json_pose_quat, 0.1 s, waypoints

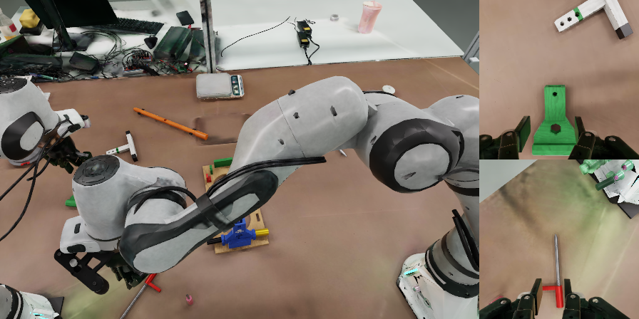R 44 242 135, -17 14 -97, 62 78 0, 29. L 408 441 89, 6 -2 -100, -22 -98 1, 56. Camera -202 3 857, 62 -6 -79, -10 -99 0
{"right": {"position": [0.044, 0.242, 0.135], "rotation": [0.106, -0.328, -0.938, -0.037], "gripper": 0.029}, "left": {"position": [0.408, 0.441, 0.089], "rotation": [0.006, 0.994, -0.108, 0.030], "gripper": 0.056}}

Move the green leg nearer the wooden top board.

{"right": {"position": [0.045, 0.248, 0.099], "rotation": [0.113, -0.311, -0.943, -0.029]}, "left": {"position": [0.408, 0.442, 0.089], "rotation": [0.004, 0.994, -0.109, 0.033], "gripper": 0.055}}
